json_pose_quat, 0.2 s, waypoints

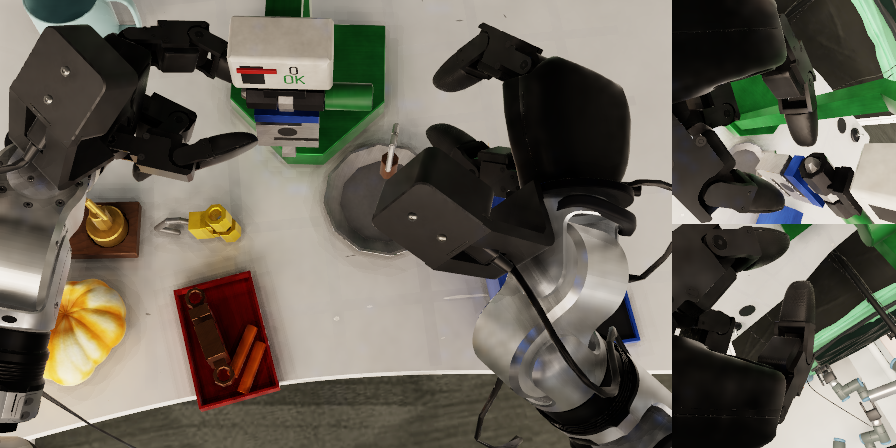R 319 -69 268, 57 43 -70, 82 -25 52, 21, tips 4 68 130, 2 98 125, -44 44 62. L 346 67 261, -20 -92 -35, -98 20 1, 38, tips 15 -58 131, 14 -101 134, -33 -36 59. Camera 65 55 777, 34 -6 -94, -18 -98 0
{"right": {"position": [0.319, -0.069, 0.268], "rotation": [0.032, 0.689, 0.613, 0.386], "gripper": 0.021, "thumb": [0.004, 0.068, 0.130], "index": [0.002, 0.098, 0.125], "middle": [-0.044, 0.044, 0.062]}, "left": {"position": [0.346, 0.067, 0.261], "rotation": [0.446, 0.521, -0.635, 0.356], "gripper": 0.038, "thumb": [0.015, -0.058, 0.131], "index": [0.014, -0.101, 0.134], "middle": [-0.033, -0.036, 0.059]}}

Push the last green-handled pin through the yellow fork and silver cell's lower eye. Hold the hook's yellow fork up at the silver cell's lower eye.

{"right": {"position": [0.316, -0.101, 0.250], "rotation": [0.000, 0.694, 0.618, 0.369], "gripper": 0.028, "thumb": [0.004, 0.069, 0.130], "index": [0.002, 0.097, 0.125]}, "left": {"position": [0.352, 0.089, 0.259], "rotation": [0.419, 0.537, -0.650, 0.339], "gripper": 0.044}}
